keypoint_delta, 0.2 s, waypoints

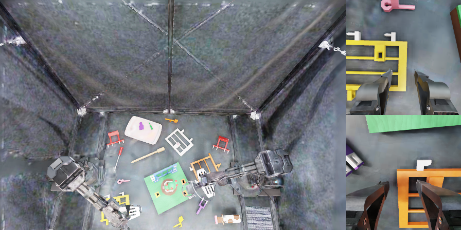R 216 1231 154, 1 100 0, -36 0 93, 41. L -213 1199 31, -5 97 26, 98 0 20, 39. Camera 1249, 3 90 44, 100 -3 0

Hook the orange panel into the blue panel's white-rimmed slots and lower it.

R499501501487499536516499461 L500500500505500501496500499
